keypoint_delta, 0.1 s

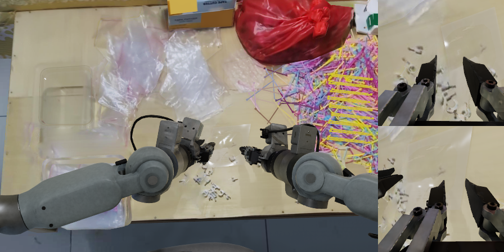R 144 1151 281, -35 85 39, 92 40 -3, 23. L 47 1152 298, 42 82 39, 89 -29 -35, 28. Camera 1178, 0 96 29, 100 0 0

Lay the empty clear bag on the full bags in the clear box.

R503510500504502500496499500 L502510502497502500505499497
